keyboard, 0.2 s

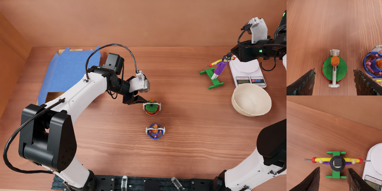R 347 481 429, -22 73 64, 95 1 32, 35. L -19 600 295, 75 66 -2, -3 0 -100, 49. Camera 752, -4 90 44, 100 4 0

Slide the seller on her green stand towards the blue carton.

R> x1 L> r1
